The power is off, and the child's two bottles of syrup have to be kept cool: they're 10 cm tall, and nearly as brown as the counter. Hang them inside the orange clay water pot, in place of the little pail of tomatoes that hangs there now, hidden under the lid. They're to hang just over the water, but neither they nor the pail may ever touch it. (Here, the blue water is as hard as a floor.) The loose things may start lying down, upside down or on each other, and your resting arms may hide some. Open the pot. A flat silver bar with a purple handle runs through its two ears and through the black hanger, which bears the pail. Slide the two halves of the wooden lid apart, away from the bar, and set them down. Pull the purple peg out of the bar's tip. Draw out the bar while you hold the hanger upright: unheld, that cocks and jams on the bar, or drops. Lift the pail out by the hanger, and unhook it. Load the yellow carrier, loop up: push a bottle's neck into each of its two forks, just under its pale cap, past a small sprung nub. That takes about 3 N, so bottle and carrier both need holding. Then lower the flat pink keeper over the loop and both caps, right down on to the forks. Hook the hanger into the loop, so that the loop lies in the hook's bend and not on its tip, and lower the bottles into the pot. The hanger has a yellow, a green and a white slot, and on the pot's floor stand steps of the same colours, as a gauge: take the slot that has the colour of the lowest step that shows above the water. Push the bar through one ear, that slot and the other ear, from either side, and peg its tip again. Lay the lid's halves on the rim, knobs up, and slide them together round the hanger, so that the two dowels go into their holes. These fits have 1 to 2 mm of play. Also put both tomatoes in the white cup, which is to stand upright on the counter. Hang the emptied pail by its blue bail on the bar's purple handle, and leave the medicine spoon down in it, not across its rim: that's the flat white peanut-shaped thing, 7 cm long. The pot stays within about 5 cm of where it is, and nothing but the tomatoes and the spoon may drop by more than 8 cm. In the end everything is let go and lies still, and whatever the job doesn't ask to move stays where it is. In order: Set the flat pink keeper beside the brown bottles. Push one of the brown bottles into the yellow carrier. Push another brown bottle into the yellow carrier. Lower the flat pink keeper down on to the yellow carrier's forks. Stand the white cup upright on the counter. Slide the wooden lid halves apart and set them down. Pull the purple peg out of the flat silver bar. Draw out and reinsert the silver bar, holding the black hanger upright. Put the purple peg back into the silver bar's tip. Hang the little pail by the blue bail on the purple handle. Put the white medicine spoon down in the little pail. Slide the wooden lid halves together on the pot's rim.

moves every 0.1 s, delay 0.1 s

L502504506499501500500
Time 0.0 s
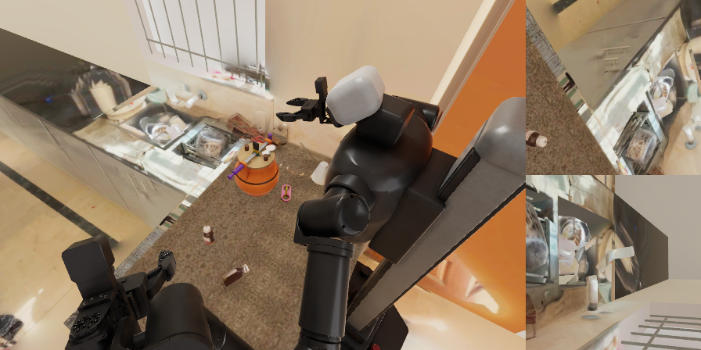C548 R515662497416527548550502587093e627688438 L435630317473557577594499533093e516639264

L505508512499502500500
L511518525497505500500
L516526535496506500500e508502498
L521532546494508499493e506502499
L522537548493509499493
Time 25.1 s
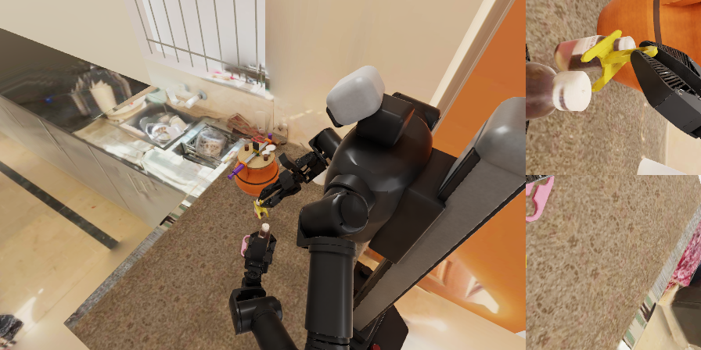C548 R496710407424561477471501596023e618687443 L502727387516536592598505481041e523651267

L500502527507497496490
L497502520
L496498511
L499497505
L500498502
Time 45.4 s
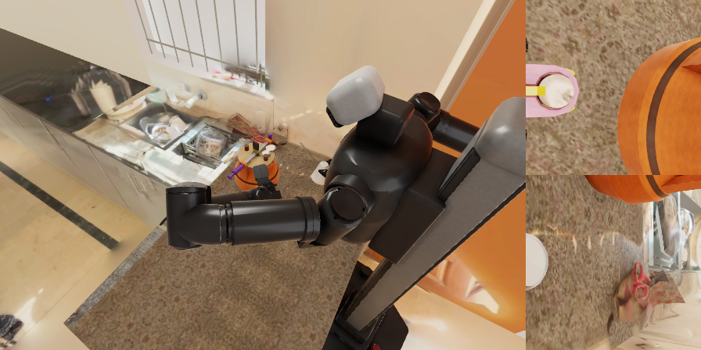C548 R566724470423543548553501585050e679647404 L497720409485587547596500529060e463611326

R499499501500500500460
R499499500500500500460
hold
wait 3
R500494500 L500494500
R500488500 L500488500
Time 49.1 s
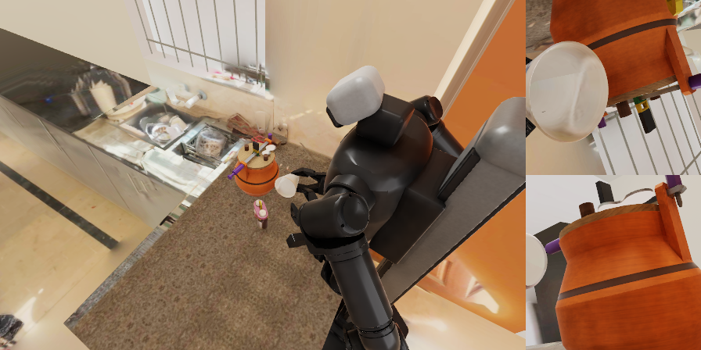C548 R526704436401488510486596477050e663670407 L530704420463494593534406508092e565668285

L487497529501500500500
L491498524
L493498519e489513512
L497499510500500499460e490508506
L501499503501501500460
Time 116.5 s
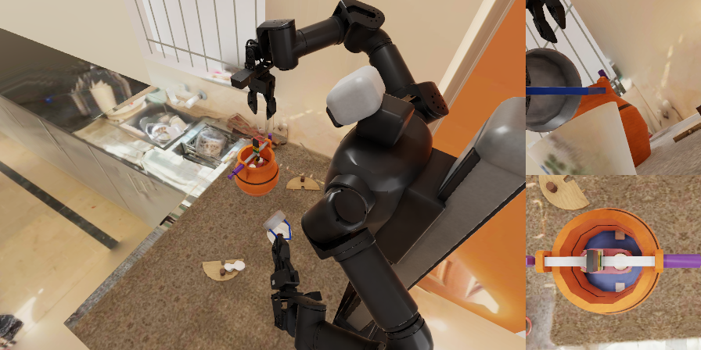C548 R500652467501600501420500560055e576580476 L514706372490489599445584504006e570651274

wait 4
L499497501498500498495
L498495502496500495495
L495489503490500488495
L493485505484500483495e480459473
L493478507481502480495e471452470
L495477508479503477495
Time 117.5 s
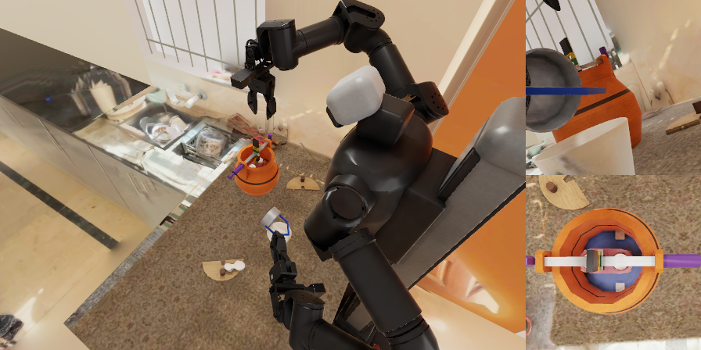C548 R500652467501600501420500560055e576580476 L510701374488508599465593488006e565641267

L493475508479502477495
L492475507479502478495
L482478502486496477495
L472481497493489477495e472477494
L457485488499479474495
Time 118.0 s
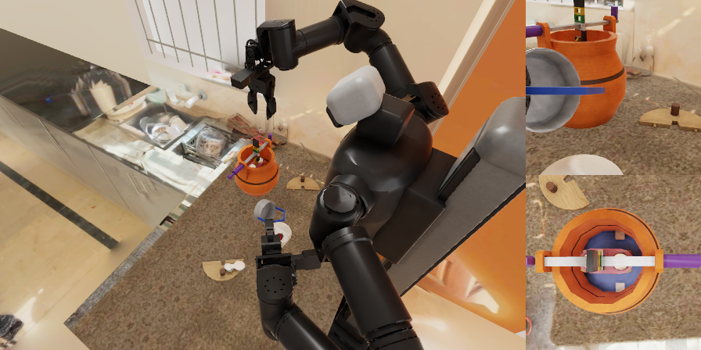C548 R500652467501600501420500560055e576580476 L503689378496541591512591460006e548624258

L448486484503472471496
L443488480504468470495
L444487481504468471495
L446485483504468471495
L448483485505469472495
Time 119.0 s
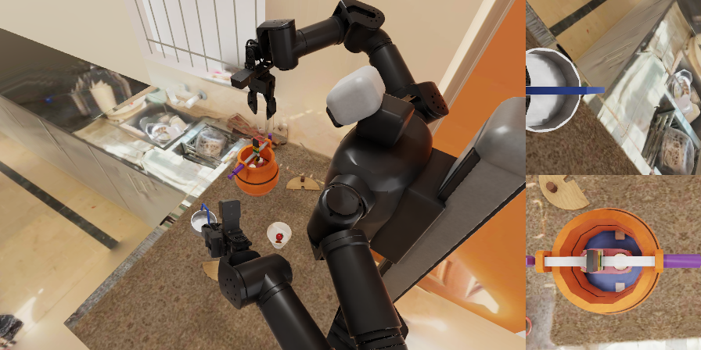C548 R500652467501600501420500560055e576580476 L456680367453556568588526540006e537626259

L500501541502487491495
L512509550502490492496
L519517555501490492495
L525522558500491491496
L527525556499492491495
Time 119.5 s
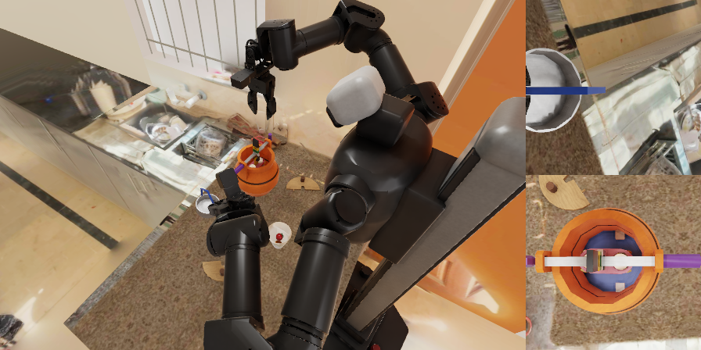C548 R500652467501600501420500560055e576580476 L458683390446562557577509563006e498628272

L524524548498494492495
L522523542498495493495
L515515530499496496495
L510508521500498498495
L503503510
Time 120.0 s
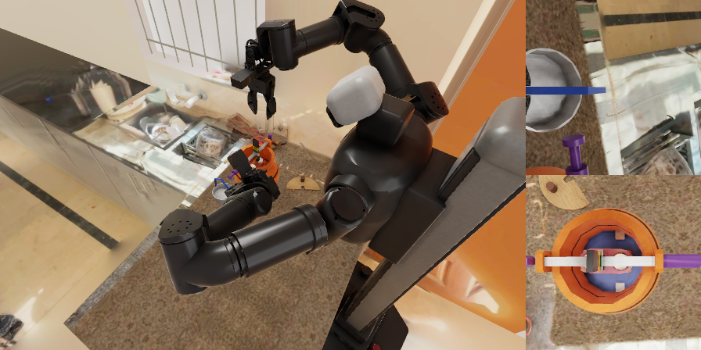C548 R500652467501600501420500560055e576580476 L468692410447569550569501572006e467614307

L500500505
L499499502
L499498502
L499498501
L498498501
L499499501
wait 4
L503500505
L507500510
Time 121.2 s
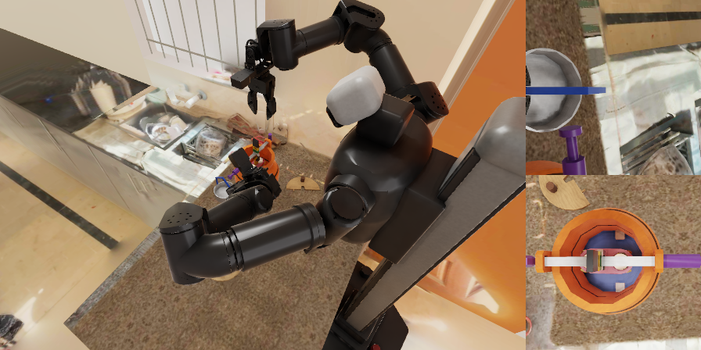C548 R500652467501600501420500560055e576580476 L468693412447569550569501573006e465614312

L513501517500501499495
L517501521
L516502520500502500495
L514503518
L507507509
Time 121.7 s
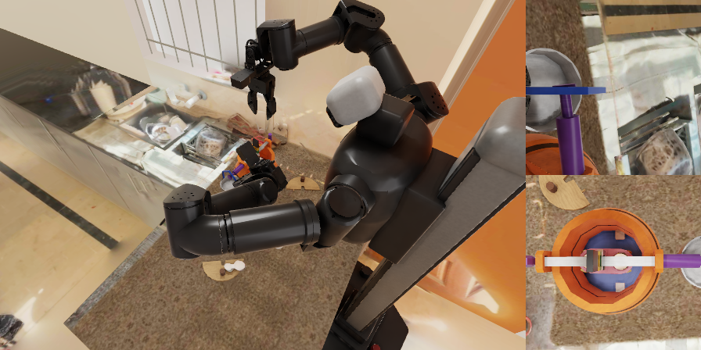C548 R500652467501600501420500560055e576580476 L474693421448569550569500572006e463615324

L503510503
L501512499
L502513499e500500507
L502508499e500497506
L501503499
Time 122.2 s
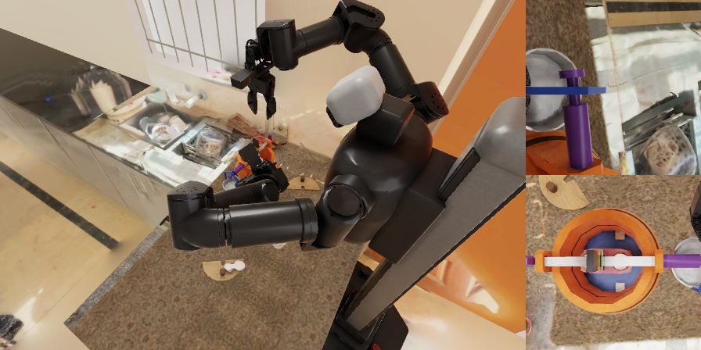C548 R500652467501600501420500560055e576580476 L475697422448569551569500572006e462617329

hold
hold
hold
L501501500499500499525
L500501500499500499525
L500499500500501500521
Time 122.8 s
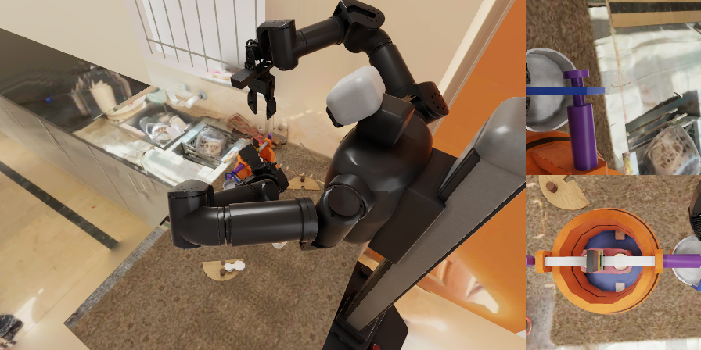C548 R500652467501600501420500560055e576580476 L476698422448569550570500572015e462616329

L500500500500500500508
hold
hold
hold
hold
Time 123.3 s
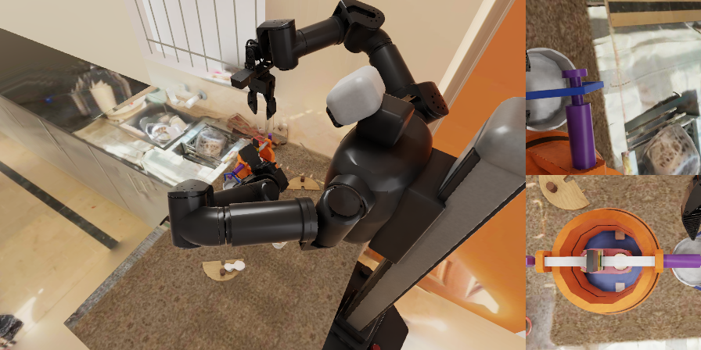C548 R500652467501600501420500560055e576580476 L476698422448569550570500572029e462616329

L503496496
L507491493
L508486484500501500500
L508484477501502501500
L490502465501504501512
L474520456501507501512
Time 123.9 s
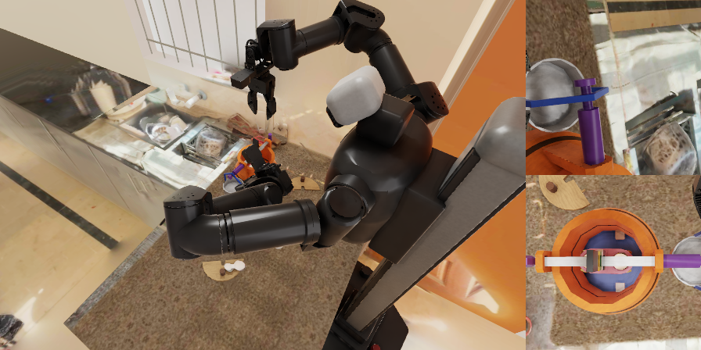C548 R500652467501600501420500560055e576580476 L478693416450568553573500569031e465615319

L463530447500504501517
L463530448500503501512
L472528450502501502516
L479526451504497503512
L495528451504493504509
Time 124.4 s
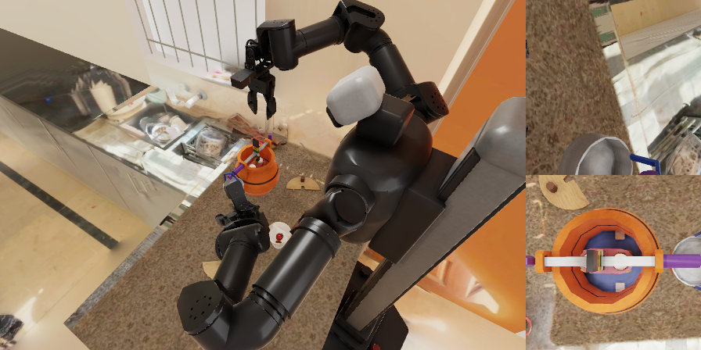C548 R500652467501600501420500560055e576580476 L464705393453564561580502560053e488626278

L505529450504490505500
L524531451506488504500
L533532451507485505500
L543534451507482504500
L546533453508481505500e590535494
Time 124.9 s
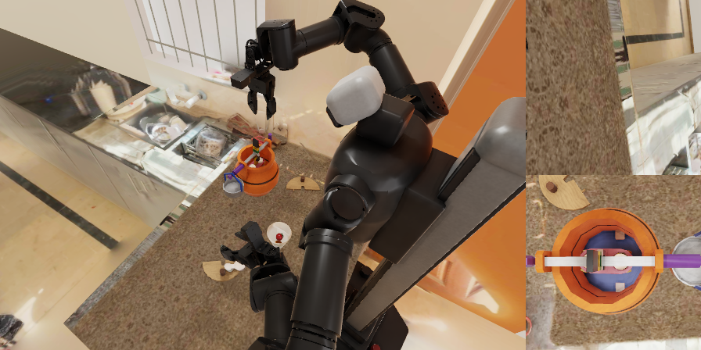C548 R500652467501600501420500560055e576580476 L470716370432548556566504575059e517636264

L543529459507482505500e591531502
L537527462506483504500
L524517476505489503500
L516514484503493501500
L506505493502496501500
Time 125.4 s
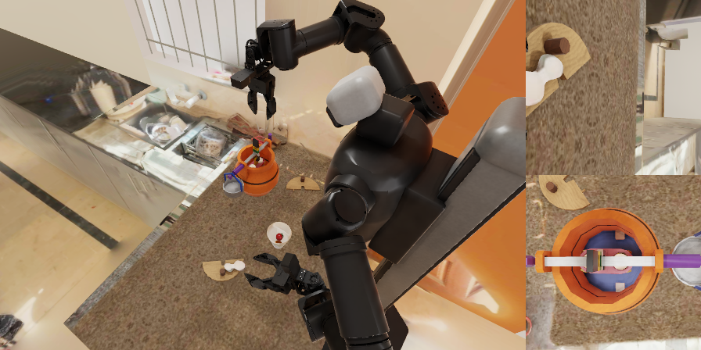C548 R500652467501600501420500560055e576580476 L487727352416535542545500589059e550648265

L503502498e509501503
hold
hold
hold
hold
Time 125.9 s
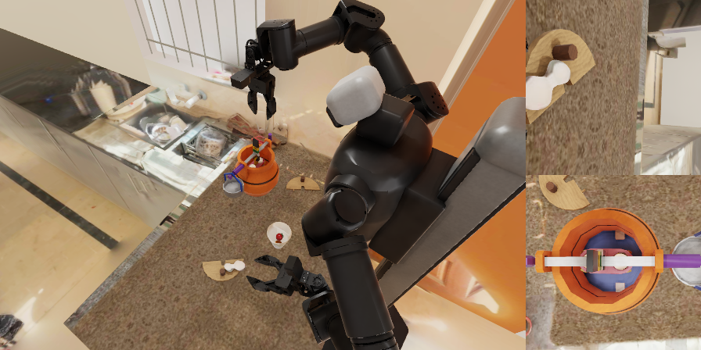C548 R500652467501600501420500560055e576580476 L488728351415534540542499591059e553650267

L497506503
L494512505
L483517510500499500495
L475519514500499500495
L476512513
L482507509
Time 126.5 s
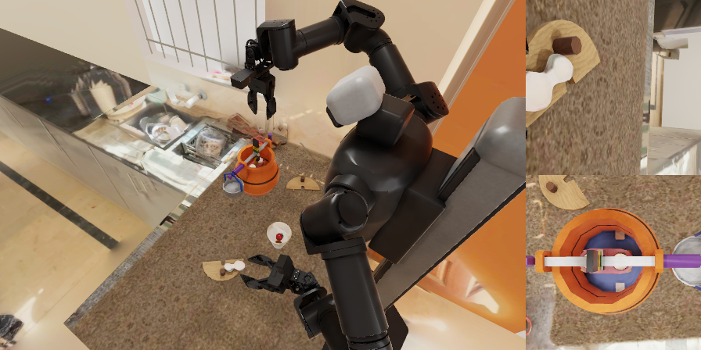C548 R500652467501600501420500560055e576580476 L481735355415534539542500591056e552656270

L491503505500500500460
L496501502500500500460e504502502
L499500500500500500460e505500501
L500501498499500500462
L500501499499500500462
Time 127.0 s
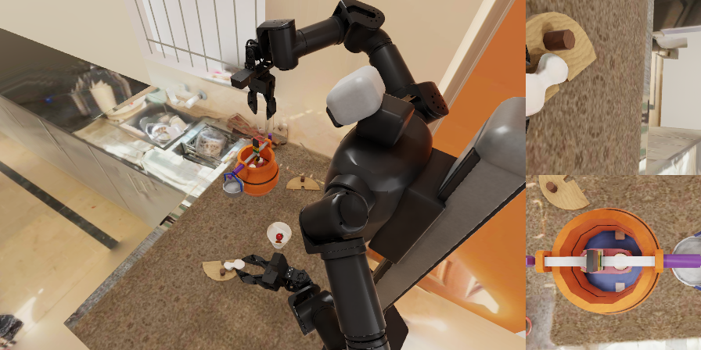C548 R500652467501600501420500560055e576580476 L477736357415534540542499591039e552659272

L500501499500500500462
hold
hold
hold
hold
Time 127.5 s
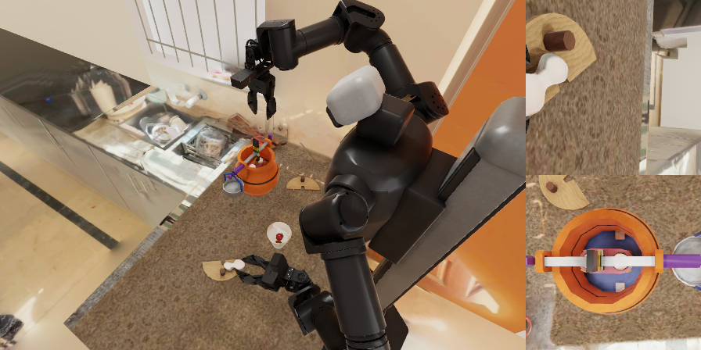C548 R500652467501600501420500560055e576580476 L477736357415534540542500591039e551658271

L501494500
L503488500
L497476507498505500490
L491469515496511500490
L475465529494521499490
L465467539491529498490e428462484
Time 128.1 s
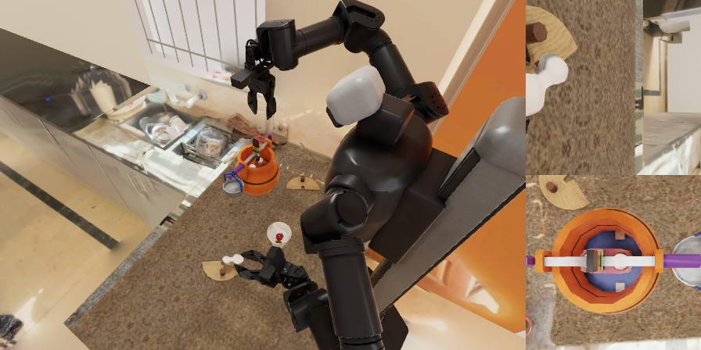C548 R500652467501600501420500560055e576580476 L475729361421539547552503585039e542651267

L458463545490532500490e422459494
L458463544490531501490
L463464545490532501490
L467466544489532501490
L474467543489531501490
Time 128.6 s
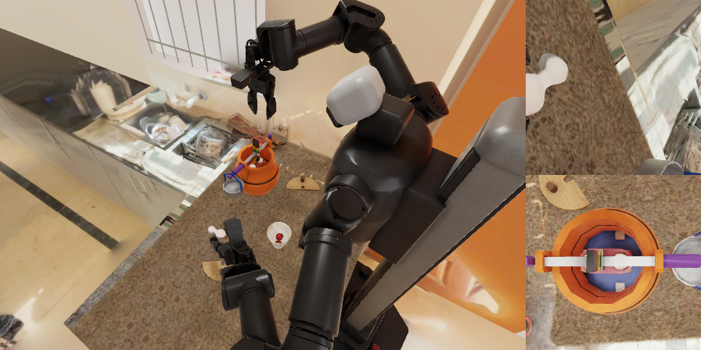C548 R500652467501600501420500560055e576580476 L459716381459555572590511543039e507632266

L479468542490530500490
L489470542490531500490
L496472541489531500490
L505475540488531499490
L510477540488530500490
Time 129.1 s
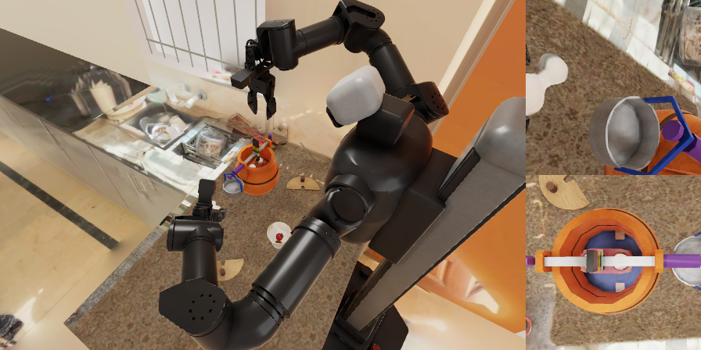C548 R500652467501600501420500560055e576580476 L455704401505572569598509484039e482621283

L512480536489527500490
L512483532490525499490
L507489523494518500490
L503493516497511501490
L502498506498505500490
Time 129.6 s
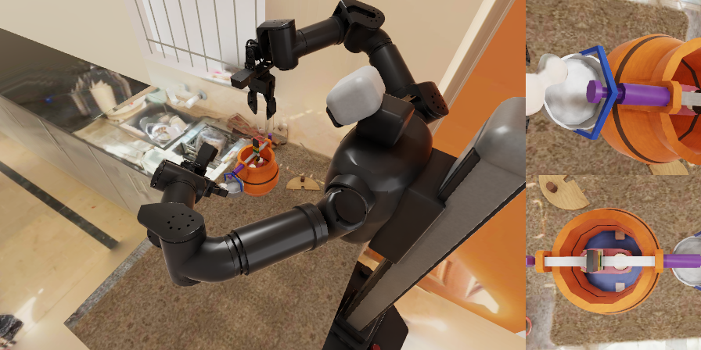C548 R500652467501600501420500560055e576580476 L461696415531581549584501445039e467608309

L501499503
hold
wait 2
L505502505499500501490
L508505509
L514509514497501502490
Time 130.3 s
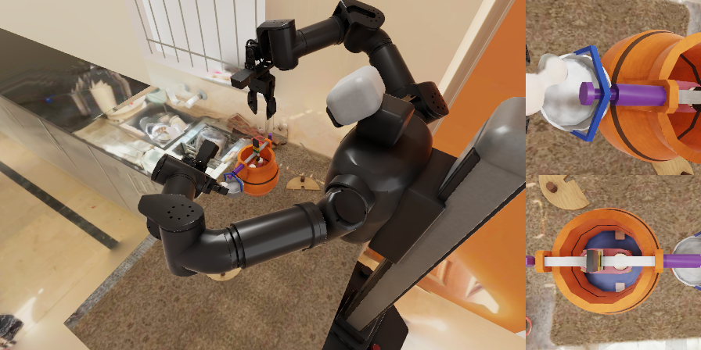C548 R500652467501600501420500560055e576580476 L462696417532583547582500443039e466607313

L515513515495501503490
L515510514497501502490
L510509510
L506510507
L505512505
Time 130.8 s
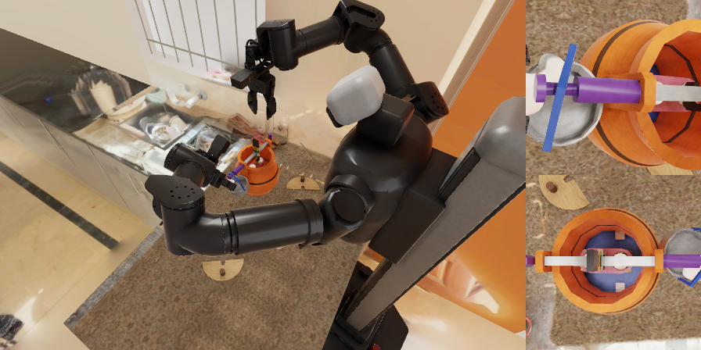C548 R500652467501600501420500560055e576580476 L467700425530585544582501443039e464606322

L505515502
L505515501
L504511500498500500514
L504506498498501500510
L504504499499501499507
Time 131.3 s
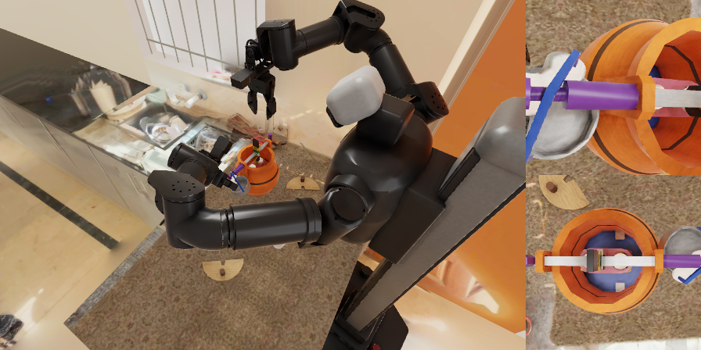C548 R500652467501600501420500560055e576580476 L468704427529586543582501443042e463607325

L501501499
hold
hold
hold
hold
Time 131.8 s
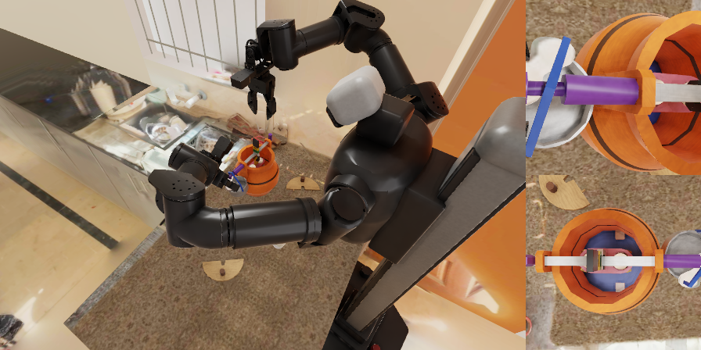C548 R500652467501600501420500560055e576580476 L469704427530586542582500442047e463607326

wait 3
L499498499
L498495498
L498493497
L497493496501500500500
L495493494505500497500
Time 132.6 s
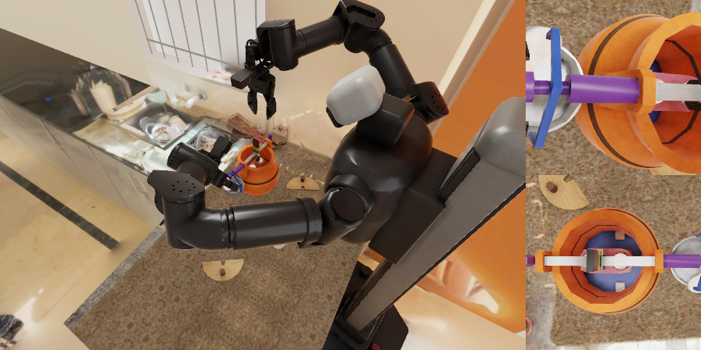C548 R500652467501600501420500560055e576580476 L469702425530586542582499442047e464607323

L494493493508499495500
L491495490510499493509
L491494489511499492509
L491497490508498494509
L493498493506499495505
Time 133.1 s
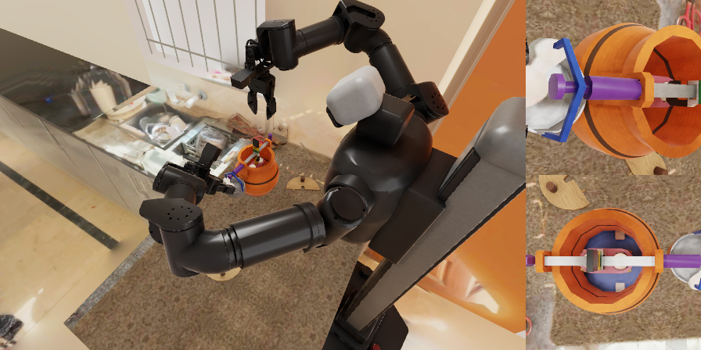C548 R500652467501600501420500560055e576580476 L466698422538574555582500442054e465611313

L497499497503500497500
L497501498
hold
hold
hold
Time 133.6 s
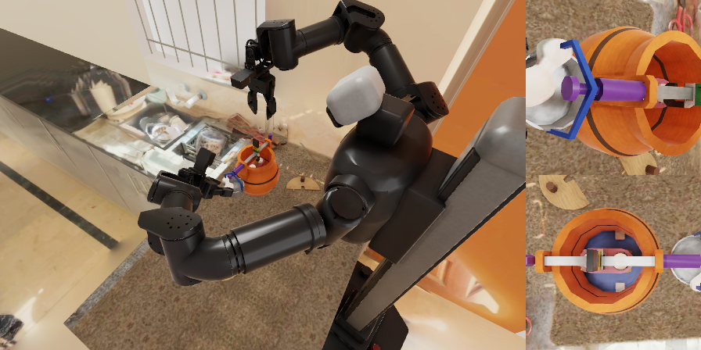C548 R500652467501600501420500560055e576580476 L465698420541571558582499443057e466613310

hold
hold
L500500501502496500500
L500501502504493499500
L502503502509485497500
L502504503512477496500
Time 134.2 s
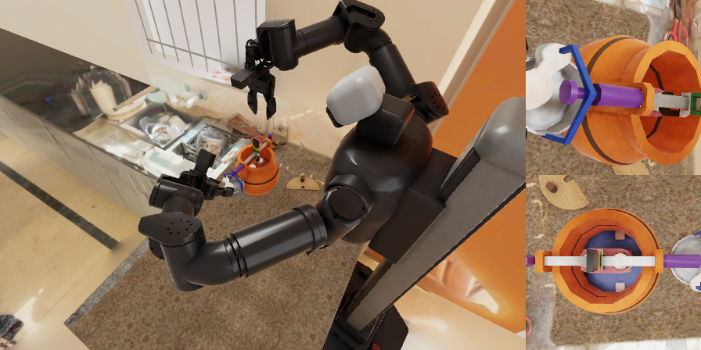C548 R500652467501600501420500560055e576580476 L464698422536567565587502450057e467615307

L505506501514472494500
L507506502515471494500
L509508499512476494496
L508508499510480495500
L505509502506488497500
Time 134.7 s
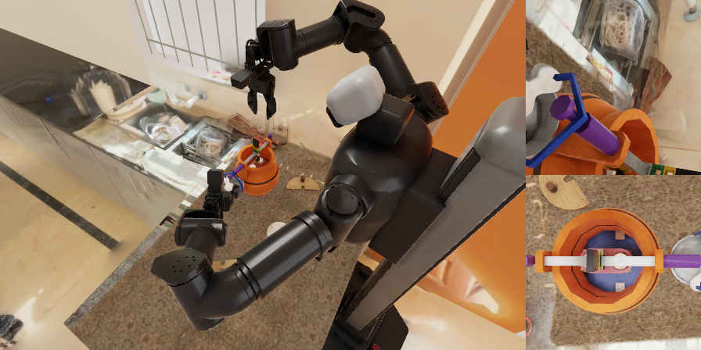C548 R500652467501600501420500560055e576580476 L464699424502546589600502497056e473622295

L506514503502496498500
L502512507
L501513507
L501508504499500500460
L501504501499500500460
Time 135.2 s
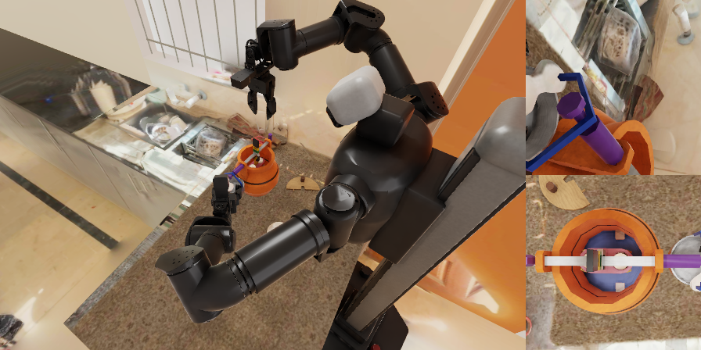C548 R500652467501600501420500560055e576580476 L465704426496542591600500505050e471625298

L500501500500500500460
L500500500500500500460
L500501500500500500460
L500501500500500500460
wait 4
L500495500
L500490500
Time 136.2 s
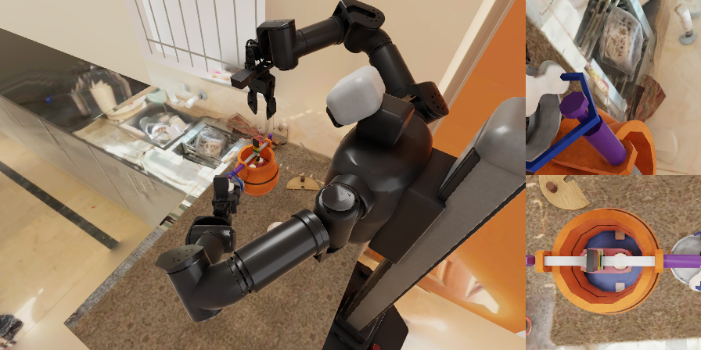C548 R500652467501600501420500560055e576580476 L465704426496542590600500505041e471625299

L501490501499507500490
L503493502499513501490
L499494502498519502490
L503496502497526502490
L499495504497526503490
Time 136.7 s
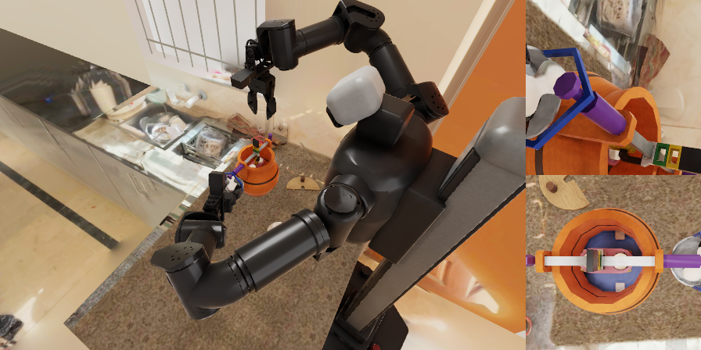C548 R500652467501600501420500560055e576580476 L469702426518546587598499480041e470623300

L500496504497525502490
L499497504498518502490
L497498504499511502490
L500498502500506501490
L499498502
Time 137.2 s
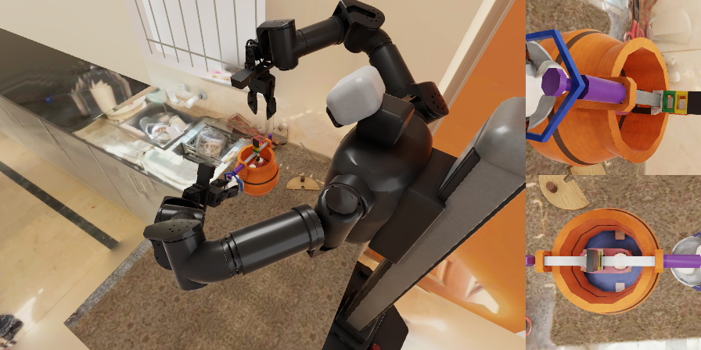C548 R500652467501600501420500560055e576580476 L470701427545550574586499449041e466621311

hold
hold
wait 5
L500502500497500501490
L500503500495499502490
L501504501491499504490
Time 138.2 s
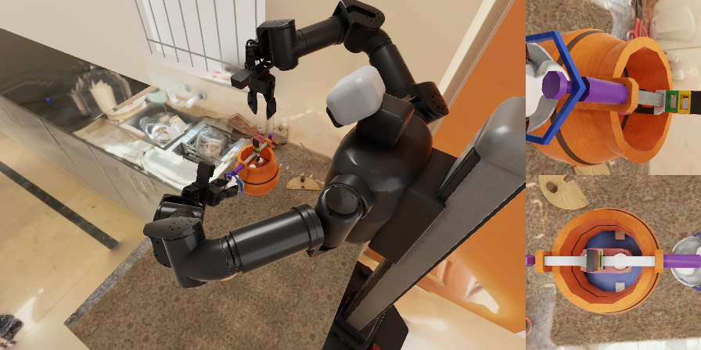C548 R500652467501600501420500560055e576580476 L470702427544552573586499448041e465620312

L501507500487499505490
L502503502491500505490
L502501502495500503490
L501504501496500501490
L501503502
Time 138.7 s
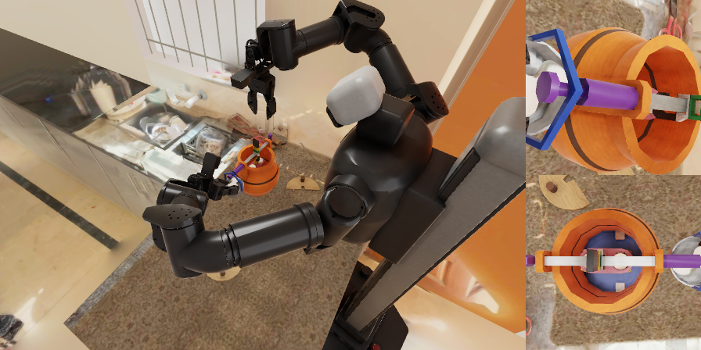C548 R500652467501600501420500560055e576580476 L470704427540565564586497450041e465615315

L500502501
hold
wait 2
L500501499499500500514
L500501500500500501508
L500499500500500501506
